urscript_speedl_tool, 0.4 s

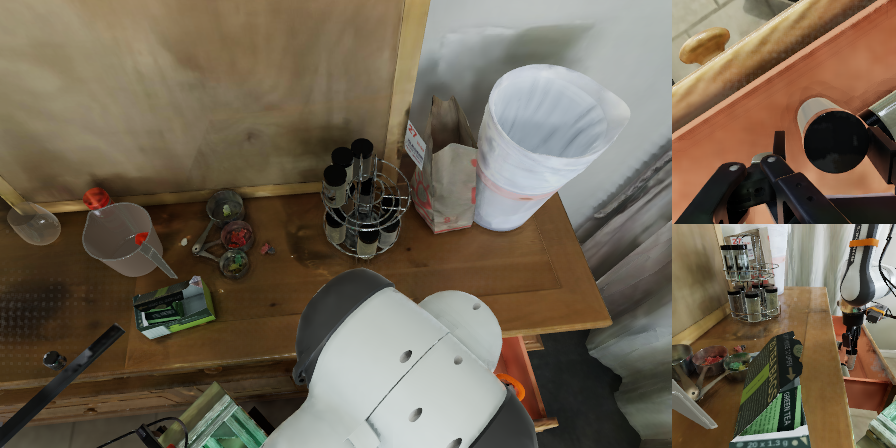R 168 1053 118, -6 99 -12, -91 0 41, 58. Camera 896, 0 87 49, 100 0 0

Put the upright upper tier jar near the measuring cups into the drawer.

speedl(in_tool([0.020, 0.007, -0.187, 0.00, 0.00, 0.01]), a=5)
rq_move(83)
